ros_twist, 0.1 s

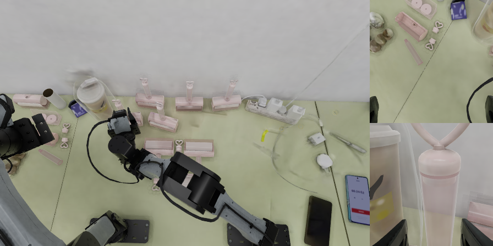R 395 255 103, 95 29 -7, 29 -96 -1, 49. L 216 410 314, 36 30 -88, 52 -85 -8, 98. Camera 57 11 811, 39 1 -92, 3 -100 0

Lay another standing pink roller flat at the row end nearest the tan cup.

right_twist: {linear: {x: 0.000, y: 0.000, z: 0.000}, angular: {x: 0.00, y: 0.00, z: 0.00}}
right_gripper: {position: 0.048}
left_twist: {linear: {x: 0.000, y: 0.000, z: 0.000}, angular: {x: 0.00, y: 0.00, z: 0.00}}
left_gripper: {position: 0.098}
